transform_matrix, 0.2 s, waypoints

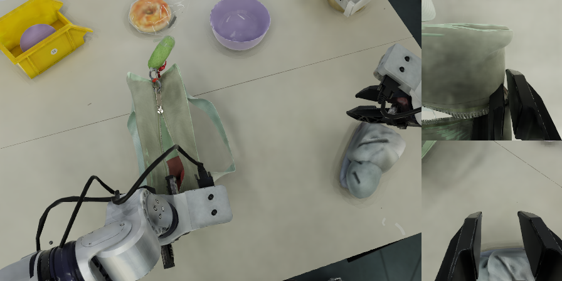R 326 -245 180, 54 47 -70, 66 -75 0, 33. L 242 59 108, 7 -31 -95, -99 6 -10, 5. Camera 99 62 695, 41 -12 -90, -29 -96 0
right matrix: 0.523 0.660 0.539 0.326 0.463 -0.751 0.471 -0.245 0.716 0.003 -0.698 0.180; gripper: 0.033
left matrix: -0.090 -0.993 0.075 0.242 -0.947 0.062 -0.314 0.059 0.307 -0.099 -0.946 0.108; gripper: 0.005

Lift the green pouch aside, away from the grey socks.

right matrix: 0.394 0.642 0.658 0.346 0.321 -0.767 0.555 -0.214 0.861 -0.007 -0.508 0.195
left matrix: 0.010 -0.998 -0.062 0.244 -0.952 0.010 -0.307 0.069 0.307 0.062 -0.950 0.110; gripper: 0.000
